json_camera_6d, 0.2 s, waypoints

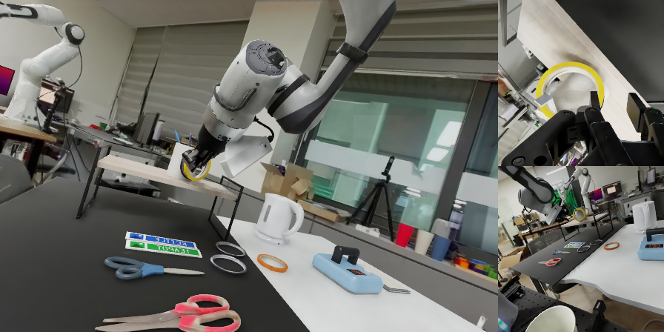R -131 -5 632, -46 47 76, -63 42 -65, 34. Camera 264, 30 -95 0
{"arm": {"position": [-0.131, -0.005, 0.632], "rotation": [0.621, 0.778, -0.100, -0.634, 0.423, -0.647], "gripper": 0.034}}

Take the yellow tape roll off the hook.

{"arm": {"position": [-0.142, -0.009, 0.642], "rotation": [0.618, 0.783, -0.074, -0.637, 0.443, -0.631], "gripper": 0.034}}
